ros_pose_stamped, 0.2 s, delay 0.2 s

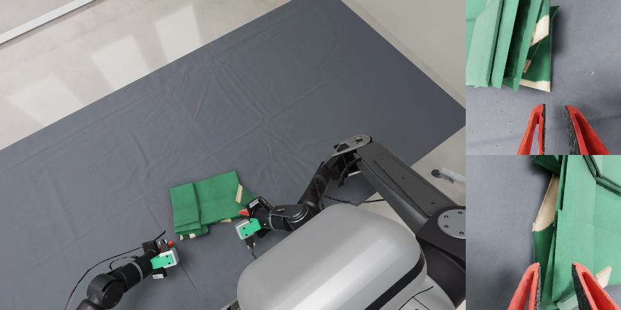R 276 -19 71, 46 42 -78, 89 -18 43, 24. L 332 223 41, 7 -63 -77, -92 26 -29, 16. Camera 218 67 926, 27 -19 -94, -58 -82 0
right_pose: {position: {x: 0.2761, y: -0.0191, z: 0.0711}, orientation: {x: 0.695, y: 0.639, z: 0.330, w: 0.003}}
right_gripper: {position: 0.0241}
left_pose: {position: {x: 0.3320, y: 0.2230, z: 0.0408}, orientation: {x: 0.531, y: -0.776, z: 0.299, w: 0.160}}
left_gripper: {position: 0.0157}

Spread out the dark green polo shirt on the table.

right_pose: {position: {x: 0.2763, y: -0.0193, z: 0.0713}, orientation: {x: 0.695, y: 0.639, z: 0.330, w: 0.003}}
right_gripper: {position: 0.0240}
left_pose: {position: {x: 0.3399, y: 0.2204, z: 0.0424}, orientation: {x: 0.533, y: -0.773, z: 0.287, w: 0.193}}
left_gripper: {position: 0.0168}
